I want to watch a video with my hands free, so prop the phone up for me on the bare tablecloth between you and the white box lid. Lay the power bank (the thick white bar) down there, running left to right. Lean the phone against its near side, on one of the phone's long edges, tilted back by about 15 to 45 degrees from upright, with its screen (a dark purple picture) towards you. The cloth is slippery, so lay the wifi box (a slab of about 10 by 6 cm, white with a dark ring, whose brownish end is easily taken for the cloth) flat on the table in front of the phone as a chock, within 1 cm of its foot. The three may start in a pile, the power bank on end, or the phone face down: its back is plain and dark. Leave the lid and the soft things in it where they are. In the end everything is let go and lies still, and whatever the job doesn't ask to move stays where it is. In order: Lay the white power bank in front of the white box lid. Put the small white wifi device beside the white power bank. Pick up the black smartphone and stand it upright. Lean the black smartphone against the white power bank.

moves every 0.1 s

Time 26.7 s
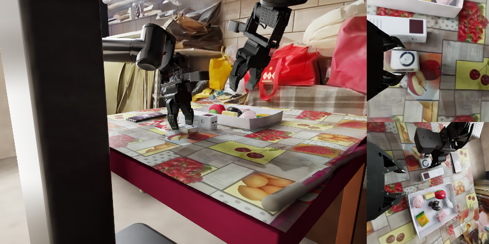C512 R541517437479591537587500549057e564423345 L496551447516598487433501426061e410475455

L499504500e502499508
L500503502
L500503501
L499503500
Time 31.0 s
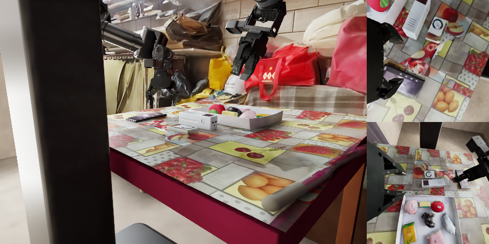C512 R543507449462592492567534567045e569422379 L474540488495598481407502537093e402449502

R502496507496496501500 L488506527502518500500
R502498504497498501500 L493503517501510500500
R501498504498498501500 L495503514500508500500
R502498503497498501500 L493504514500511500500
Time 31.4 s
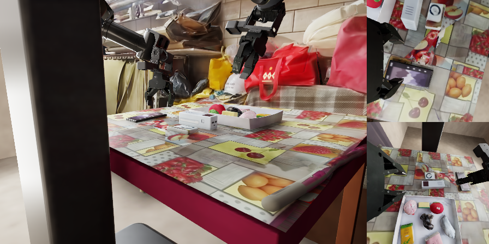C512 R543506450460591486563538567045e569421384 L470542495492598484415502553093e406447505

R501497504497497500500 L493503516501511500500
R501499503 L497501509501506500500
R501499502 L498501507500505500500
R501499501498499500500 L497502506500506500500
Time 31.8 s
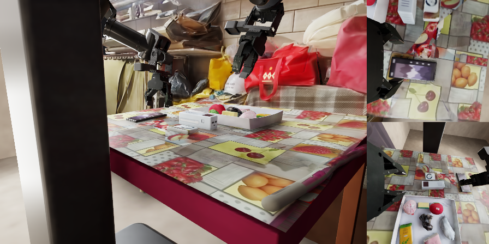C512 R543505451460590483562540568045e568421386 L468543499490598485422501562093e408445506

R501498502 L497502508500505500500
R501499503499498500500 L497502507500505500500
R502499502499498501500 L497502508500505500500
R501499501498499501500 L497501507500505500500
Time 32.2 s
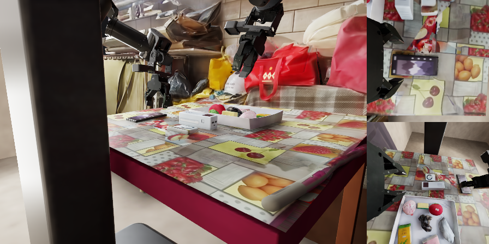C512 R543505452459589481560542568045e568420388 L467544502489598486427501568093e410444507

R501499501 L497501506500504500500
L499500503
hold
hold
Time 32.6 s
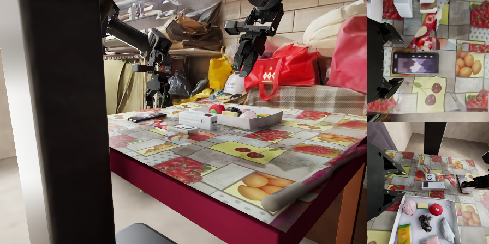C512 R543504452459589480560543568045e568420389 L466544504488598487428501570093e411444507

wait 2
L499507501
L498512502500501500500
L497513503
L497511502
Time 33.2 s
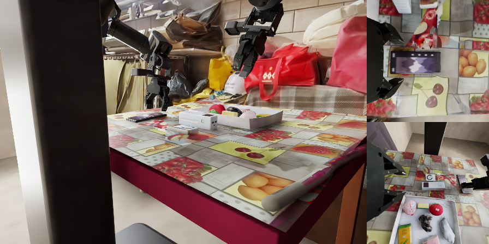C512 R543504452459589480560543568045e568420389 L466548505488598487429501570093e413445507

L498506502
L499505500
L499507500
L499508500
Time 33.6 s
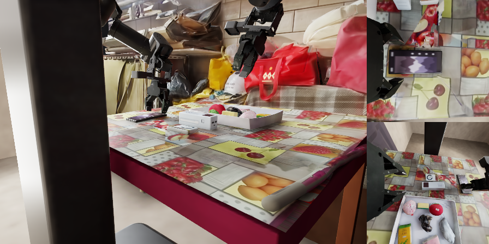C512 R543504452459589480560543568045e568420389 L466550505489598487429501570093e414445506

L498508500
L499507499
L499504499500500500460
L499502499500500500460
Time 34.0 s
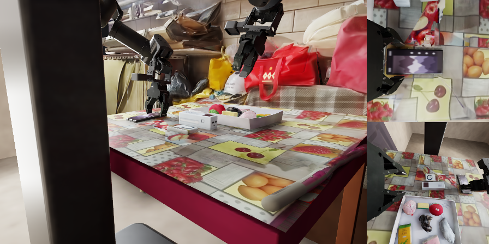C512 R543504452459589480560543568045e568420389 L466552505488598487429501570079e416446506

L498501499500500500460
L499501499500500500460
L499501499500500500460
L499501499500500500460
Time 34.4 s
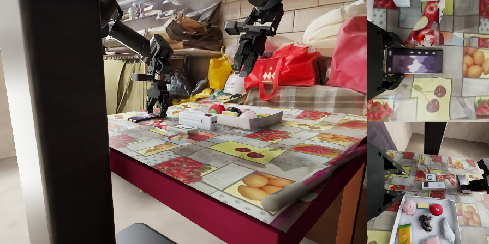C512 R543504452459589480560543568045e568420389 L466552505489599487429501570073e415446506

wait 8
R498500502 L499486499
R496501504 L499471499
R495500504 L502468501
R494500505 L506468501500498497490
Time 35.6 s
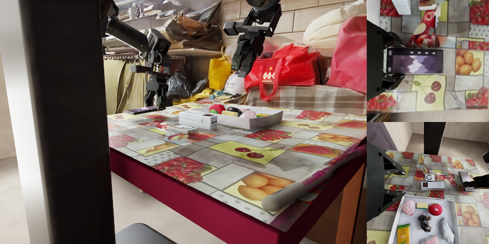C512 R542504453460589480560543568045e567420391 L465543504488598487429501570073e409443508

R493500506 L508467499500496495490
R492501507 L511474496501492492490
R492501506 L513483493500489489490
R491501506 L513490488499487488490
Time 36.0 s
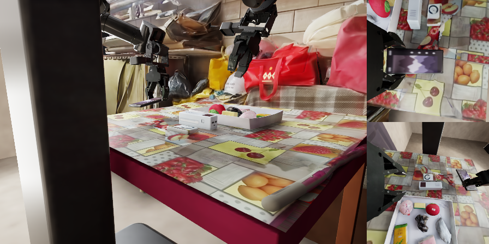C512 R539505456460589480560542568045e567421393 L469535503502599487421509560073e400440508

R492501506 L515492489500486487490
R492501506 L516493488500486487490
R492501506 L515493488500485487490
R491501506 L514493488500485487490
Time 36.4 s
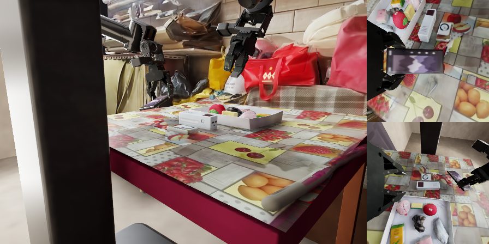C512 R537505458460589480560542568045e565422396 L476533499523597491412525541073e389441505

R491501506 L514493487500486487490
R492501506 L514494487500486487490
R492501506 L515494487500486486490
R492501506 L514494487500486487490
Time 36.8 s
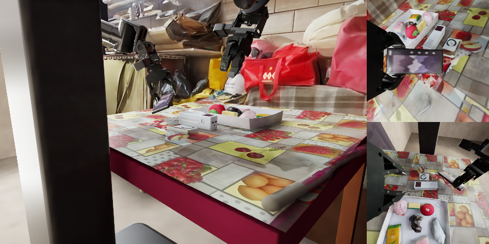C512 R534505461460589480560542568045e564423398 L482531494542591499412541523073e382443500

R491501506 L514493487500486487490
R491501506 L515493488500486486490
R491501506 L516493486499486487490
R492500506 L516493486499486487490
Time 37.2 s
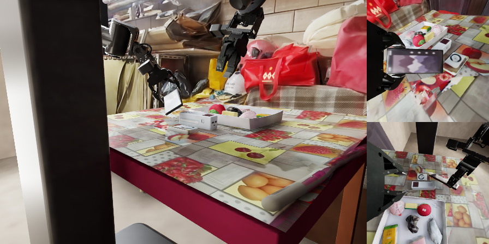C512 R531505463460589480560542568045e563423401 L487529491557581510418557505073e379447494

R492500506 L517492486500486486490
R492501506 L517493487500486486490
R491501506 L517493486499486486490
R491501506 L516493486499486486490
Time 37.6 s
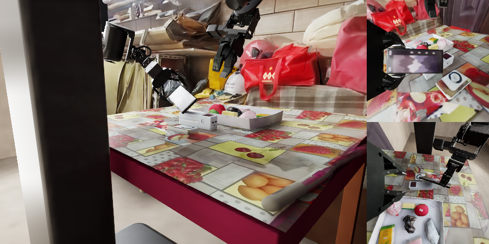C512 R528505465460589480560542568045e561424404 L494527486568569524431572489073e379456484

R492501506 L515494488500485487490e505525464
R492501506 L515494488500485487490e508525462
R492501506 L515494489500485486490
R494501503 L509496494500491492490
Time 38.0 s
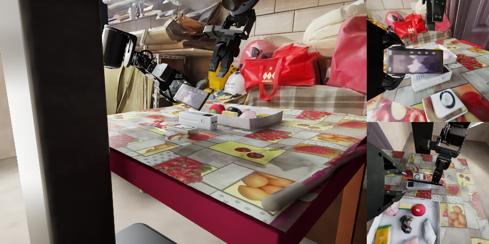C512 R526505468460589480560542568045e560425406 L499525481573557538448582477073e382464471

R495501503 L509496495500493494490
R494501503 L510493498501491492490
R494500504 L512492494501491490490
R496500502 L507496497501494494490
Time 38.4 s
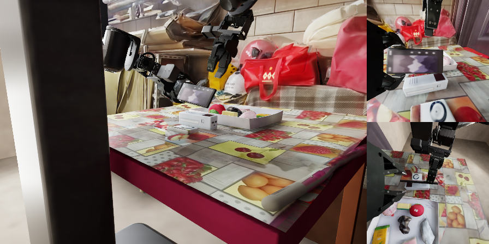C512 R524505469460589480560542568045e559425407 L502524479574549546459587472073e385468462

R497501502 L505497499501495496490
R496501502 L507494500501495495490
R495501502 L509493498500494494490
R495500502 L508494498501493493490
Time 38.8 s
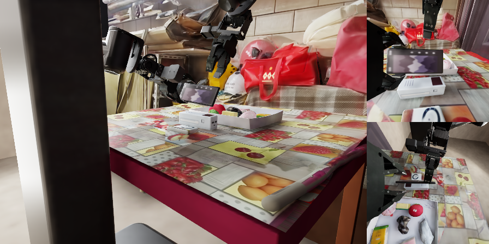C512 R523505470460589480560542568045e558425408 L504524478573544552467589470073e388470457

R496500502 L507495498501494494490
R497501502 L504497499500497497490
R498501501 L503497502
L502496503
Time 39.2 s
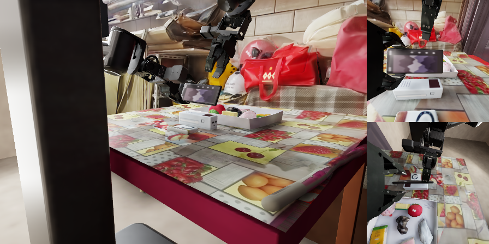C512 R523506470460589480560542568045e558425409 L505524477572543555471590468073e390471454

L503495502
L503495502
L503495502
L503495502
L502496501
L502498501
